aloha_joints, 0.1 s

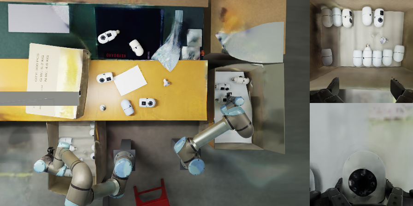R joints 34 -12 91 -169 -90 -145, 441 -663 179, 0 0 -100, -100 1 0, 69. L joints 162 -60 118 -148 -91 -17, 32 784 513, 0 0 -100, -100 0 0, 88. Camera 520 190 2660, -4 -8 -100, 0 -100 8
[2.832, -1.053, 2.057, -2.583, -1.583, -0.298, 1.00, 0.592, -0.215, 1.585, -2.951, -1.570, -2.532, 0.79]

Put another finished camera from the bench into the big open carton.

[2.832, -1.053, 2.057, -2.583, -1.583, -0.298, 1.00, 0.592, -0.208, 1.583, -2.956, -1.570, -2.533, 1.00]
